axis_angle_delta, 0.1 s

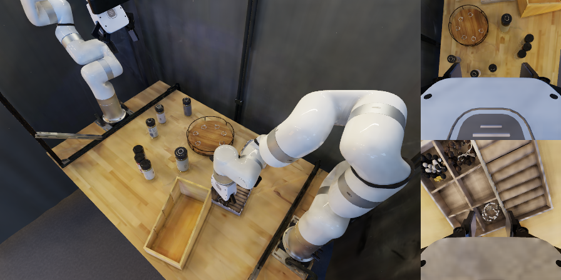R -33 -218 39, 0 0 -100, -26 -97 0, 45. L 39 278 488, 6 -41 -91, -100 -7 -3, 89. Camera -386 -436 895, 50 40 -77, 62 -79 0

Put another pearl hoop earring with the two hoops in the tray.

right position: 0.0 0.0 1.0; rotation: -1.00 -0.02 0.02 0.3; gripper: 4.5
